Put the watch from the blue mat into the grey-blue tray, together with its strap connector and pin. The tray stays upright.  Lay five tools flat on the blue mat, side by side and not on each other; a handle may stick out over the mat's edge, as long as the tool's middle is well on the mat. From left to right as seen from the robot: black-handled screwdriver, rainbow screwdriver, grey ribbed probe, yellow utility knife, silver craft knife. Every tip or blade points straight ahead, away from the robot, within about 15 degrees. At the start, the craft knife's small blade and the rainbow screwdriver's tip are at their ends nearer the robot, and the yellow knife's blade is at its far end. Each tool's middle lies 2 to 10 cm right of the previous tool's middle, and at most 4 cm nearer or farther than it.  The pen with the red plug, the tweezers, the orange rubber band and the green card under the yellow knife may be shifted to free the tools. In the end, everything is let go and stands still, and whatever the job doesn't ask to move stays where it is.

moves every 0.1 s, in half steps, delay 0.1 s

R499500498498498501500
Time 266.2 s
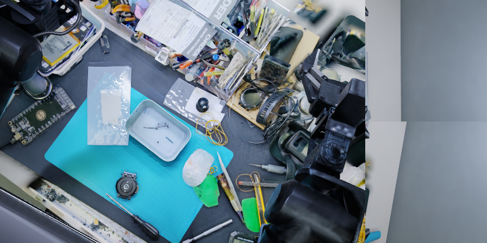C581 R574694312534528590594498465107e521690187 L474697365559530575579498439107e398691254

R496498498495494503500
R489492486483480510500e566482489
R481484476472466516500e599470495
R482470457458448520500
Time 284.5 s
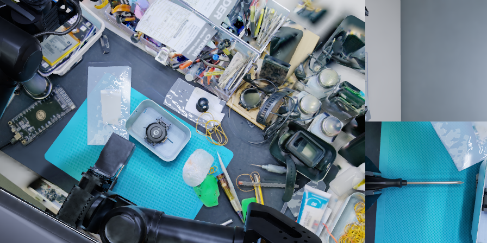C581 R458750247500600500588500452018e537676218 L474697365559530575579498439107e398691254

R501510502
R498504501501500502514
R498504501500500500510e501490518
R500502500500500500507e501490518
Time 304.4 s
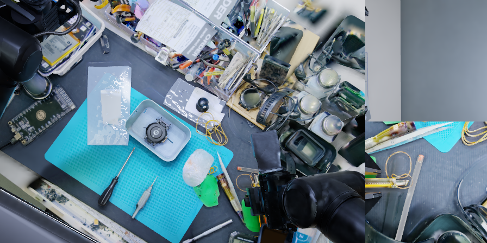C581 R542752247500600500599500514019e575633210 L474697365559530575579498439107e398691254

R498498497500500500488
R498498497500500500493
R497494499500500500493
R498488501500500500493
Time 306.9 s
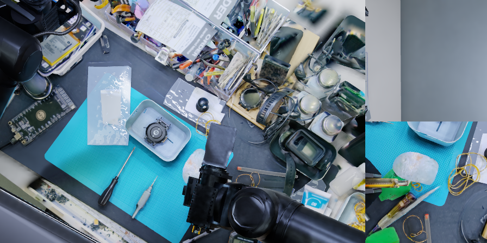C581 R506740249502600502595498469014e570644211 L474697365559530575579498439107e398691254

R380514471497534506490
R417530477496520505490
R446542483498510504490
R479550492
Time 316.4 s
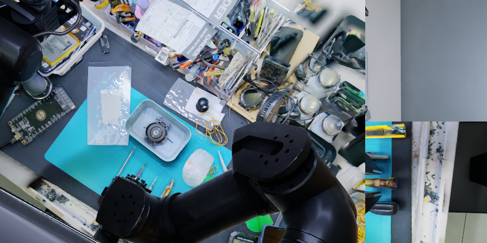C581 R470748248488599507413487547024e541640248 L474697365559530575579498439107e398691254

R524450490498512501500
R545460485499520498500
R580480474496530493494
R603494462495538491494e579500430
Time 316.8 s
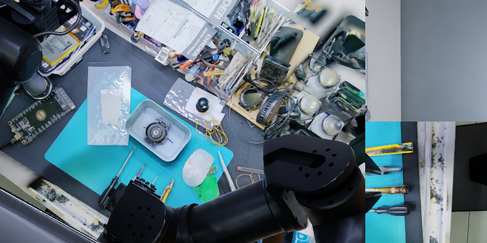C581 R478740245490599507419488558023e552638240 L474697365559530575579498439107e398691254

R618500456493542492500e585498412
R617502447490544494500
R618502451491544493500
R616504457491544493500
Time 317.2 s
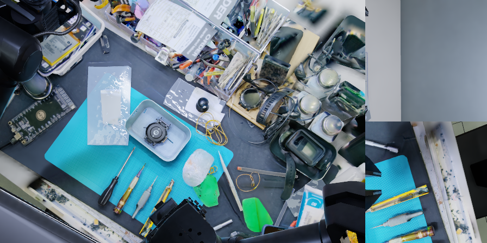C581 R501740236497600504440495580019e566636225 L474697365559530575579498439107e398691254

R594508466492536495500
R570512477495526496500
R541510487498514497500
R520506495499508498500
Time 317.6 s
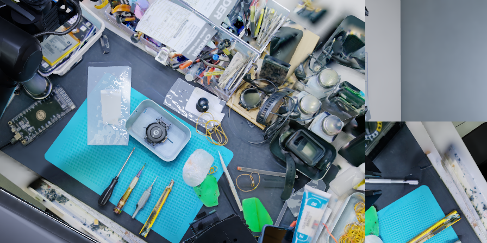C581 R516742231500600500456500590019e574633212 L474697365559530575579498439107e398691254

R506502499
hold
hold
hold
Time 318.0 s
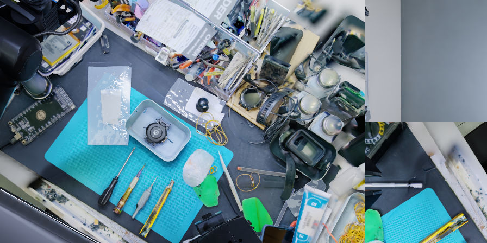C581 R516742230500600500457500590019e574634211 L474697365559530575579498439107e398691254

R501508502
R502516503
R502536503
R499552503
R497544499
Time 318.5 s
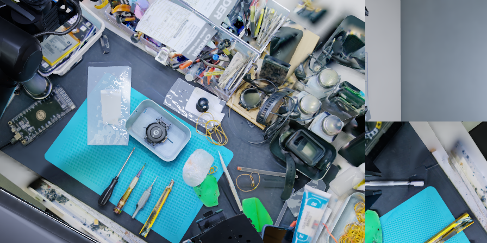C581 R517749232500600500458500591019e573636211 L474697365559530575579498439107e398691254

R496528498
R497516499500498500493
R497510499500498500493
R497504499500500500484
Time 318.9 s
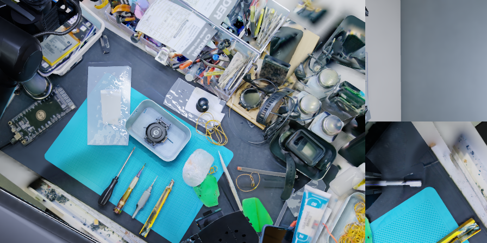C581 R517753231500600500457500590014e572639212 L474697365559530575579498439107e398691254

R497500499500500500487
R498498501500500500494
R500496500500500500494
R500488500500500500494
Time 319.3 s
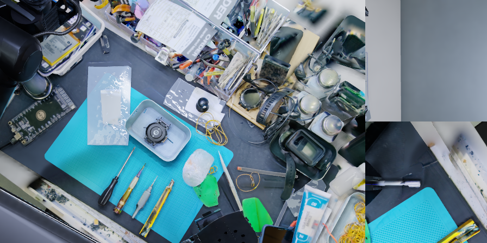C581 R517753231500600500457500590007e572639212 L474697365559530575579498439107e398691254

R501480502
R504458502
R504440502
R503450505
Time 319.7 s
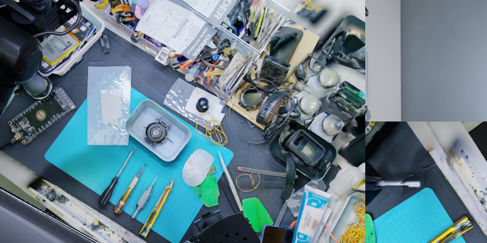C581 R516745231500600499457501590007e573636212 L474697365559530575579498439107e398691254

R503468505
R504484502
R504494502
R504498502
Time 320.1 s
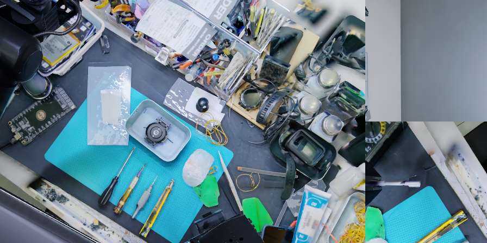C581 R516741231500600500457500590007e574632210 L474697365559530575579498439107e398691254

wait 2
R500498500499506503494
R497498499497512506494
R485494502494538522494
R477490504492560533494
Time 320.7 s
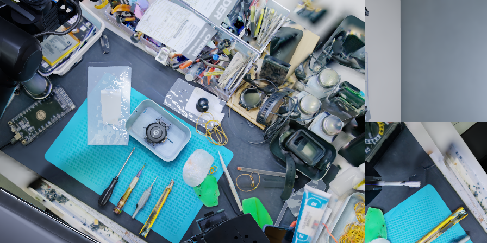C581 R515741231492600497469500595007e576633204 L474697365559530575579498439107e398691254

R473486509497582539494
R467486510502594543494
R467490503504596530494
R470496501505596516494
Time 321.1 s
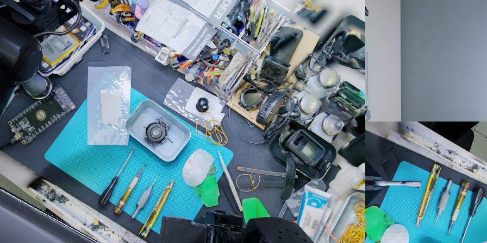C581 R509738234468594513534499594007e577638186 L474697365559530575579498439107e398691254

R461498497501588509494
R477502493498552504494
R474504499499554503494e481542479
R470504504498576501494e471558478
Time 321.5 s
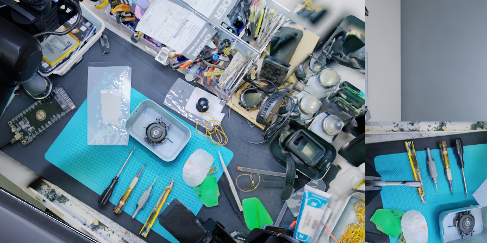C581 R505737235478593530577498564007e574646179 L474697365559530575579498439107e398691254

R469504495495554503494
R467506492495558503494
R468508500482584497494
R454516490466592502494
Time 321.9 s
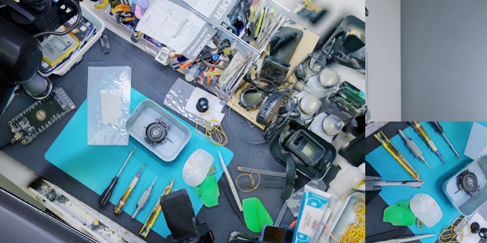C581 R501738235497595531599499515007e567656177 L474697365559530575579498439107e398691254

R454520501462588506494
R457524498458582511494
R469534502469558511494
R476544503481536511494
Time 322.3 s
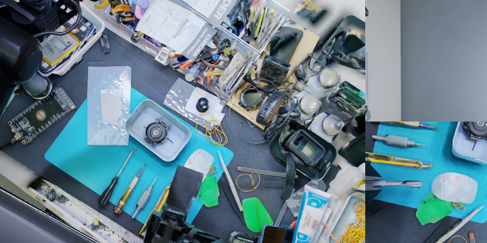C581 R493744235501600503590500456007e557670180 L474697365559530575579498439107e398691254

R490550499490518506494
R495548499
R496532498
R495518496
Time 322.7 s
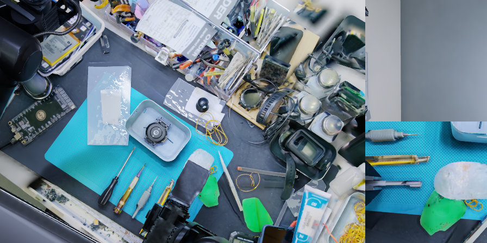C581 R493751235500600500587500451007e554673181 L474697365559530575579498439107e398691254

R495508499500498500514
R496506498500498500510
R496502498500500500507e506496510
Re506496510
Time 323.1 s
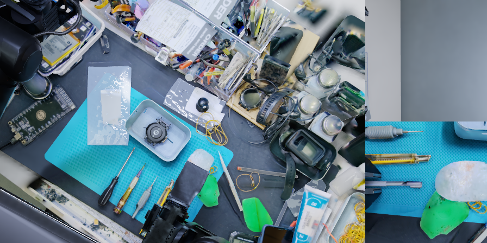C581 R492753235500600500588500452016e554673181 L474697365559530575579498439107e398691254

hold
hold
hold
hold
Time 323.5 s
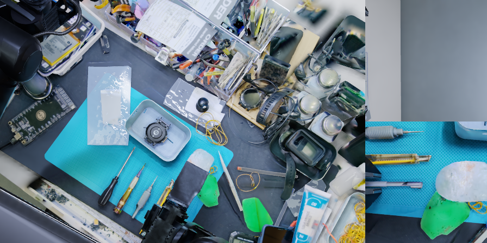C581 R492752235500600500588500452016e555672182 L474697365559530575579498439107e398691254

R499492498
R500486500
R504458502
R506432503
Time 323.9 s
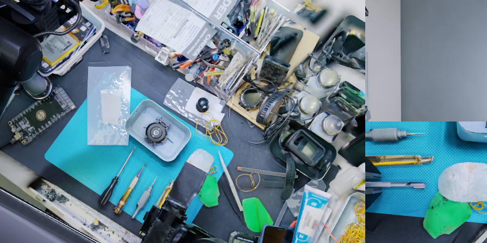C581 R492749234500600499588499452016e556671182 L474697365559530575579498439107e398691254

R527422507503500501540
R548426506503500501540e550446498
R587454509501500497540e559430490
R608476510502500496540
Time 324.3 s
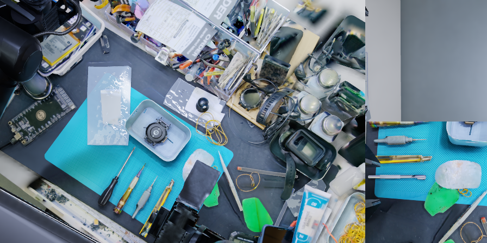C581 R503735234498600499588501453064e564661179 L474697365559530575579498439107e398691254

R608492510502502496540
R596498506501502497535
R563498504500502496521
R537498504500502496509
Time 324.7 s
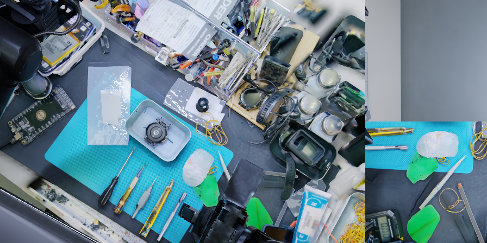C581 R518734235500600500588500452105e570652176 L474697365559530575579498439107e398691254

R511500503
R508500502
hold
hold
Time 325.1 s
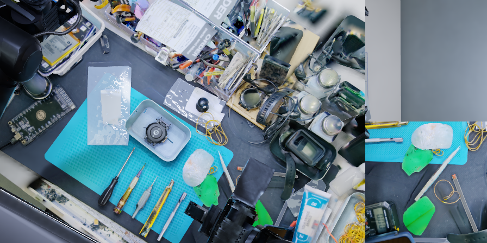C581 R519734235500600499588500452107e571651175 L474697365559530575579498439107e398691254

hold
hold
hold
hold
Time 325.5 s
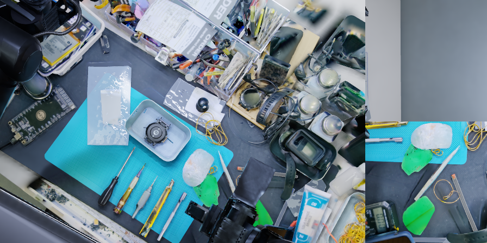C581 R519734235500600500588500452107e571651175 L474697365559530575579498439107e398691254

hold
hold
hold
hold
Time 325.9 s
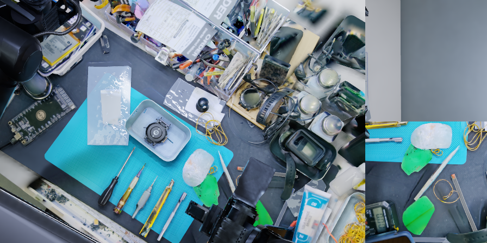C581 R519734235500600500588500452107e571650175 L474697365559530575579498439107e398691254

hold
hold
hold
hold
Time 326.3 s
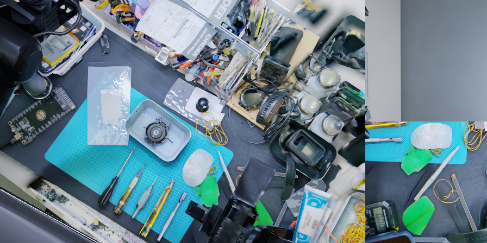C581 R519734235500600500588500452107e571650175 L474697365559530575579498439107e398691254

done
